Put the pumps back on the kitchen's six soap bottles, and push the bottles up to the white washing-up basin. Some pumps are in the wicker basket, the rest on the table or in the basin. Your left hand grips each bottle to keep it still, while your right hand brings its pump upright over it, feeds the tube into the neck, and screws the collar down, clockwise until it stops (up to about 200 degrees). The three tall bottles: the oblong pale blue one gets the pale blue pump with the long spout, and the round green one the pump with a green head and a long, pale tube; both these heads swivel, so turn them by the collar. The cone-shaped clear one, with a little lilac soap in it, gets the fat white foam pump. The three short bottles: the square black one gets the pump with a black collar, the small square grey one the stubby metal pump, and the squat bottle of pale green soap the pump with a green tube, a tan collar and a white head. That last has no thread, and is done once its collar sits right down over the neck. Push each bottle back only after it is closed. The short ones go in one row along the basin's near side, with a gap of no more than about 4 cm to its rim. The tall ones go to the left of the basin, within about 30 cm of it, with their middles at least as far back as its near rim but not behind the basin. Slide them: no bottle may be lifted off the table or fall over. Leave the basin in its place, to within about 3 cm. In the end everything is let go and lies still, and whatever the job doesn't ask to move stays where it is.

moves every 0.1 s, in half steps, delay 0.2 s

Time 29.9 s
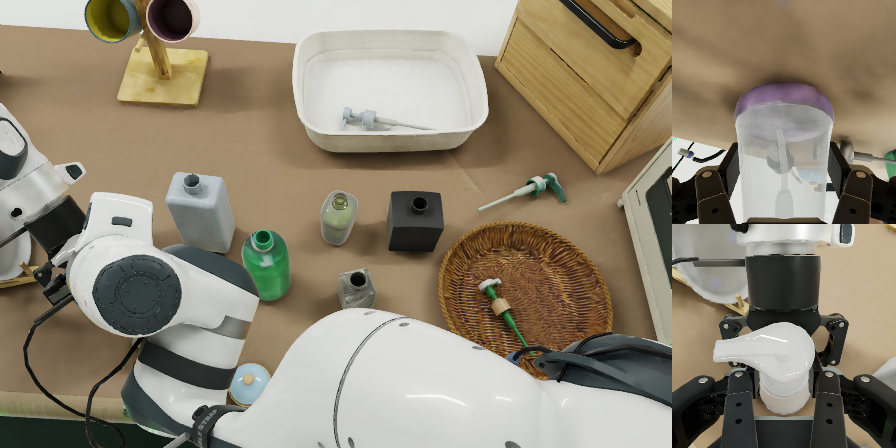C558 R423676342455574549574501567040e548596257 L427703338550572451570500571069e404583276

R508514498499550494490 L503500502
R508514498499550494490 L503500502
R508512498500550496490 L503500502
R508510498500550496490 L503500502
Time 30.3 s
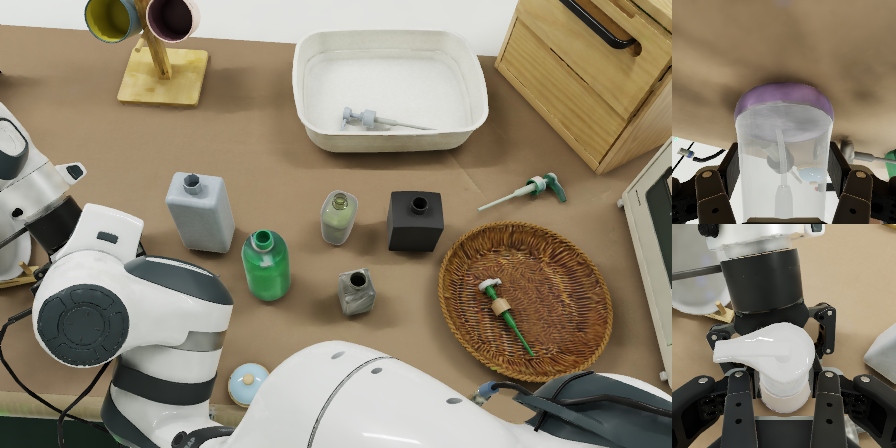C558 R424677342467575557587500549040e544599251 L427703338549572451570500571069e404583276

R507508497500550496490 L502500504
R507508497501548498490 L502500504
R507508497501544498490 L502500504
R507508497501532498490 L502500504
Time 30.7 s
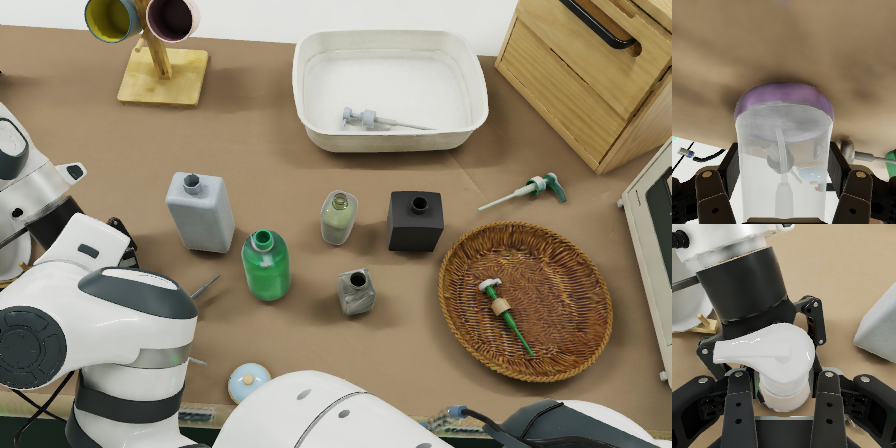C558 R424677342481576563596500530040e540603248 L427703338549572451570500571069e404583276

R504508498499522497490 L502500504
R504508498498514499490 L502500504
R505508496498510499490 L502500504
R505508496498508499490 L502500504
